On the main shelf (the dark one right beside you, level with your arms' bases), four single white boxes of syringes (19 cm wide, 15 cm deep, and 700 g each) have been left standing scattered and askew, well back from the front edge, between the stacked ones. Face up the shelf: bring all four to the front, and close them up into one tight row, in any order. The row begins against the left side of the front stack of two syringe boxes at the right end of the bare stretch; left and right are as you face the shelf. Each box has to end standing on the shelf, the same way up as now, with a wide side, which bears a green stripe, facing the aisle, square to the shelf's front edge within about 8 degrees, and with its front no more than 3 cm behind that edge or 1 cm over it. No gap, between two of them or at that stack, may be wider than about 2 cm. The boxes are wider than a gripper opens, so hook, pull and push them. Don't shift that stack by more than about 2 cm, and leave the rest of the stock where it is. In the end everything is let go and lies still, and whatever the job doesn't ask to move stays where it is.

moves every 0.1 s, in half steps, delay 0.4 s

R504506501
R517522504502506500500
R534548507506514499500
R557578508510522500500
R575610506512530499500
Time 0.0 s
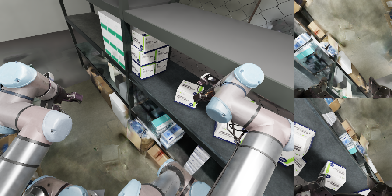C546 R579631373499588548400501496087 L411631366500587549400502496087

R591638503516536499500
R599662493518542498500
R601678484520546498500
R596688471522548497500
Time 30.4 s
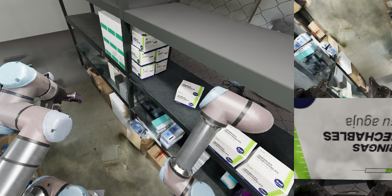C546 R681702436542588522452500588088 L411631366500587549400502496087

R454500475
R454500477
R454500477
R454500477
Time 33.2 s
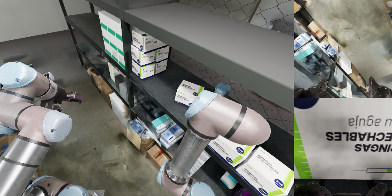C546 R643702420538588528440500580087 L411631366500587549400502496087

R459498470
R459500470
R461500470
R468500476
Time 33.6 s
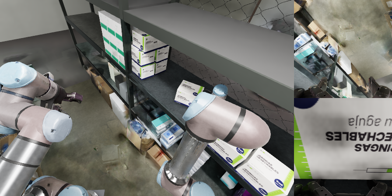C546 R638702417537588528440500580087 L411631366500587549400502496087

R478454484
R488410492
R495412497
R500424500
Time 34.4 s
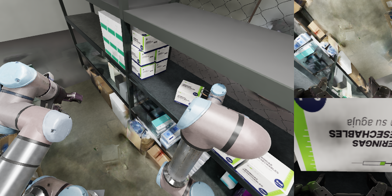C546 R632694413537589528440500580087 L411631366500587549400502496087

R502492502
R500496502
hold
hold
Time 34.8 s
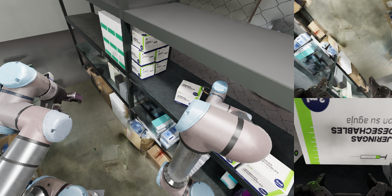C546 R632691413537589528440500580087 L411631366500587549400502496087

hold
hold
R502500508
R503496534500496500500
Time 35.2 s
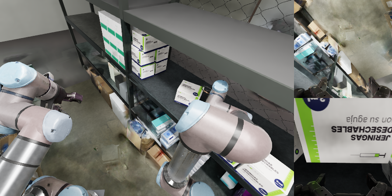C546 R632690413537588528439500580087 L411631366500587549400502496087

R506490574500490500500
R506484622500484500500
R504480669498478500500
R499478711498472500500
R487482742498468500500
R473490764500466500500
R473496706500474500500
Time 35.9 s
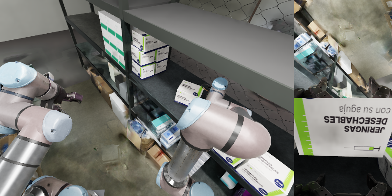C546 R633688426536588530435500576087 L411631366500587549400502496087

R461506709500472500500
R449514708500472500500
R436522714500470500500
R425528711500470500500
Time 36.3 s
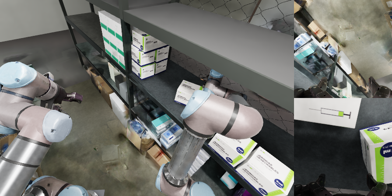C546 R632686454532588535426500567087 L411631366500587549400502496087

R420530689498472502500
R426530657498476502500
R441526615498482502500
R458520572500488500500
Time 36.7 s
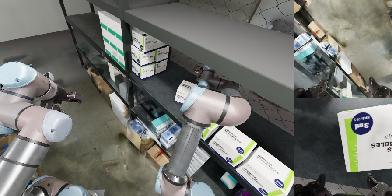C546 R626687476528588538420500559087 L411631366500587549400502496087

R474514542500492500500
R486510521
R492508510
R495506505
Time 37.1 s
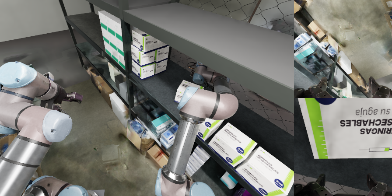C546 R618690494524588540414500552087 L411631366500587549400502496087

R496504501
R496504501
hold
hold
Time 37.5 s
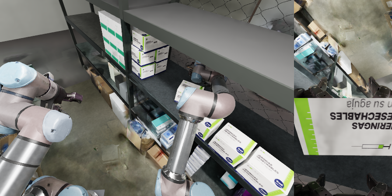C546 R617691497524588541414500550087 L411631366500587549400502496087

hold
hold
hold
R499520494
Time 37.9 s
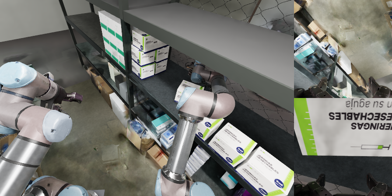C546 R617691497523588541413500550087 L411631366500587549400502496087

R493560485
R489582480
R490574482
R491554488
R494532493
R497518497
R500510498
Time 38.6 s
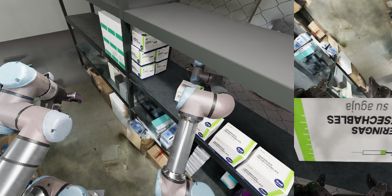C546 R616697495523588541413500550087 L411631366500587549400502496087

R500506498
hold
hold
hold
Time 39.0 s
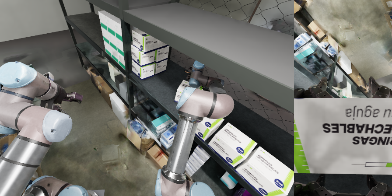C546 R615701495523588541413500550087 L411631366500587549400502496087

hold
hold
hold
R496498491
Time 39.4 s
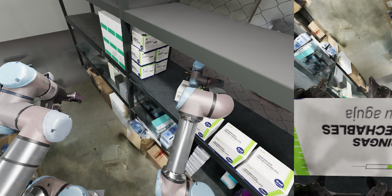C546 R615702494523588541413500550087 L411631366500587549400502496087

R492498483
R492498471500504500500
R492492463500510500500
R495494456500514500500
R496494454500516500500
R496496452500516500500
R493496450500516500500
R491496451500516500500
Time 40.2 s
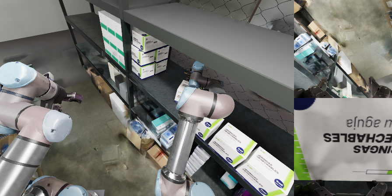C546 R614702491524588540415500552087 L411631366500587549400502496087

R489496451500516500500
R487496452500514500500
R487496452500514500500
R486496452500514500500
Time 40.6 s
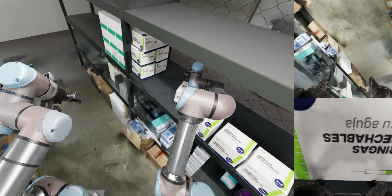C546 R613702484527589538419500558087 L411631366500587549400502496087

R486496454500514500500
R486498454500514500500
R486498454500516500500
R487498452500518500500
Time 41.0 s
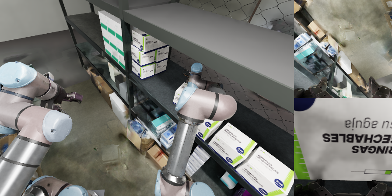C546 R612702479529589536422500563087 L411631366500587549400502496087

R487496452500518500500
R487496452500520500500
R487496452500520500500
R486496452502520500500
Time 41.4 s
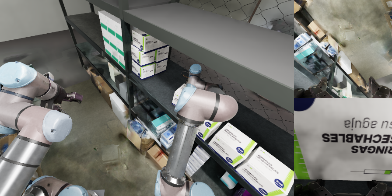C546 R611702474531589534426500567087 L411631366500587549400502496087

R486496452500520500500
R482498453500516500500
R478498456500514500500
R474498456500512500500
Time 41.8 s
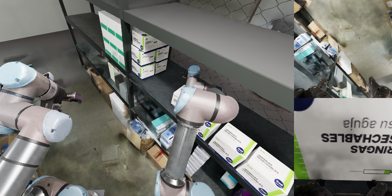C546 R609702467534589531433500574087 L411631366500587549400502496087

R473498459500512500500
R469498462500508500500
R466496464
R462498467
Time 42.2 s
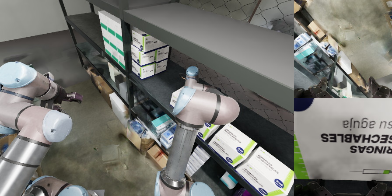C546 R607702462536589529437500578087 L411631366500587549400502496087

R461496470
R470498476
R480472484
R490446492
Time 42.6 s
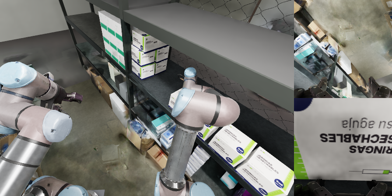C546 R603702458537589527440501580087 L411631366500587549400502496087

R495422497
R500404500
R500418502
R500442502
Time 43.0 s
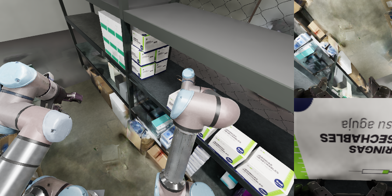C546 R600700455537589527440501580087 L411631366500587549400502496087

R500464502
R500478502
R500486502
R500490502
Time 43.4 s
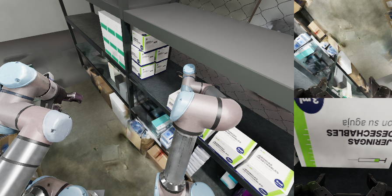C546 R600691455537589527440501580087 L411631366500587549400502496087

R500492502
R500496502
R500498500
hold
